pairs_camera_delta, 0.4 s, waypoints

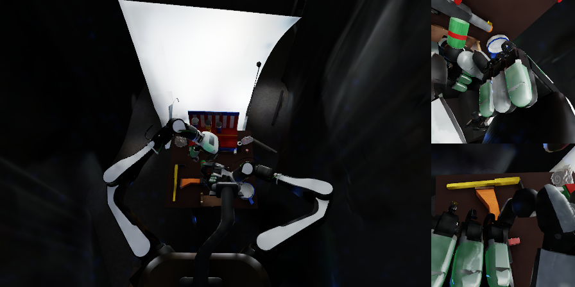R -53 119 1072, -48 -59 65, 39 -81 -45, 26, tips 46 97 68, 47 46 72, 21 76 6, 35 74 -11, 48 72 -25. L -62 74 1055, -15 90 41, 95 2 31, 36, tips 31 -101 74, 31 -39 76, 20 -73 13, 36 -71 1, 49 -73 -16. Camera 1123, 1 -54 -84

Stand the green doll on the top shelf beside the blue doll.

R: position x=+8 y=-12 z=+6 rotation rx=-4.0 ry=+0.1 rz=+4.0 grip=-26 thumb thumb_x=+0 thumb_y=+0 thumb_z=+0 | L: position x=-73 y=-37 z=-7 rotation rx=+0.1 ry=-0.3 rz=-1.0 grip=+6 thumb thumb_x=+0 thumb_y=+0 thumb_z=+0 index index_x=+0 index_y=-1 index_z=+0
